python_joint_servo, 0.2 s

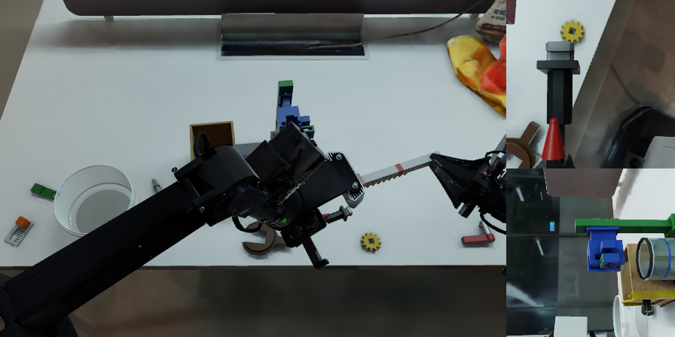R joints -23 85 47 32 -72 82, 392 -272 235, 62 78 -7, -4 -5 -100, 14. L joints -52 109 118 -67 7 10, 273 -72 241, 19 -49 -85, -90 -44 5, 5. Camera -4 -5 852, 51 4 -86, 6 -100 0
right.servo_j([-0.394, 1.489, 0.821, 0.558, -1.265, 1.440])
right.gripper.move(0.014)
left.servo_j([-0.912, 1.908, 2.051, -1.171, 0.122, 0.173])
left.gripper.move(0.005)

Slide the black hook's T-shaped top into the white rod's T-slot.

right.gripper.move(0.000)
left.servo_j([-0.894, 1.937, 2.085, -1.172, 0.168, 0.221])
left.gripper.move(0.000)
